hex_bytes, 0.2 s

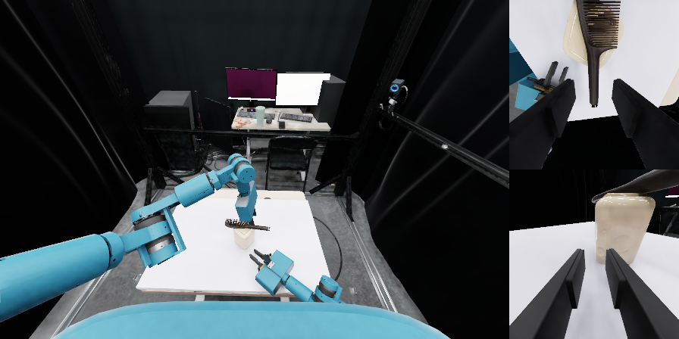R -1 757 374, -74 15 66, 66 -1 75, 21. L -9 624 466, 17 98 -2, 19 -1 98, 39. Base. Camera 834, 0 61 79, 100 0 0

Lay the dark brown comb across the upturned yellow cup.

done
